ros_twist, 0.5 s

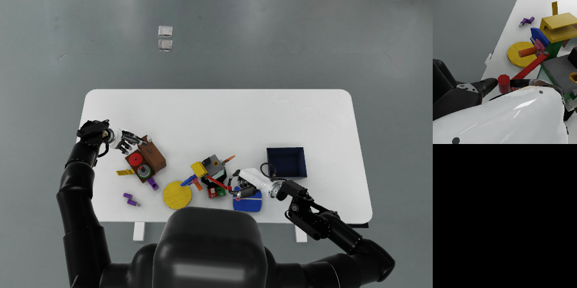R 308 -72 146, -20 84 -49, 97 23 -2, 14, tips -19 119 200, -20 160 220, -32 110 174, -53 115 167, -72 125 156. L 501 245 127, 4 -87 -50, 56 43 -71, 45, tips 30 108 190, 32 188 200, 39 126 149, 60 131 142, 82 135 135. Camera 15 -40 1221, 40 1 -92, -2 -100 -2

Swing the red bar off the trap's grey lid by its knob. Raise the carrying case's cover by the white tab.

right_twist: {linear: {x: -0.021, y: 0.031, z: 0.000}, angular: {x: 0.00, y: 0.00, z: 0.00}}
right_gripper: {position: 0.000}
right_thumb: {thumb_x: 0.000, thumb_y: 0.000, thumb_z: 0.000}
right_index: {index_x: 0.000, index_y: 0.000, index_z: 0.000}
right_middle: {middle_x: 0.000, middle_y: 0.000, middle_z: 0.000}
right_ring: {ring_x: 0.000, ring_y: 0.000, ring_z: 0.000}
right_little: {little_x: 0.000, little_y: 0.000, little_z: 0.000}
left_twist: {linear: {x: 0.000, y: 0.000, z: 0.000}, angular: {x: 0.00, y: 0.00, z: 0.00}}
left_gripper: {position: 0.050}
left_thumb: {thumb_x: 0.000, thumb_y: 0.000, thumb_z: 0.000}
left_index: {index_x: 0.000, index_y: 0.000, index_z: 0.000}
left_middle: {middle_x: 0.000, middle_y: 0.000, middle_z: 0.000}
left_ring: {ring_x: 0.000, ring_y: 0.000, ring_z: 0.000}
left_little: {little_x: 0.000, little_y: 0.000, little_z: 0.000}
